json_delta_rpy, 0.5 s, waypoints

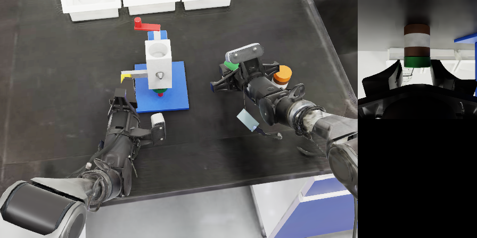R 613 -166 63, 88 19 -43, -22 98 0, 40. L 537 87 126, 98 -22 1, -1 -1 100, 20. Camera 13 50 819, 52 -7 -85, -14 -99 0

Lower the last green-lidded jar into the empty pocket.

{"right": {"position": {"x": -18.5, "y": 12.6, "z": 60.0}, "rotation": {"roll": -0.4, "pitch": 1.0, "yaw": 0.4}, "grip": 0.00}, "left": {"position": {"x": 1.4, "y": 2.7, "z": 0.2}, "rotation": {"roll": -0.6, "pitch": 0.0, "yaw": 1.4}, "grip": 0.20}}
